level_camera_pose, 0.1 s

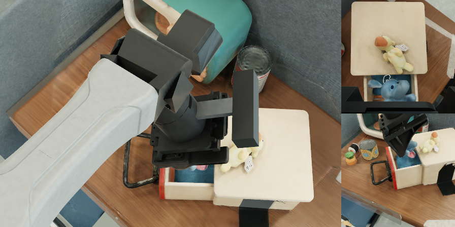R 13 644 234, 40 92 -6, -8 -3 -100, 42. Camera 770, 0 91 42, 100 0 0
R503661308540592494492497400042

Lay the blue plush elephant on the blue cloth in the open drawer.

R504667310540592496493498400036
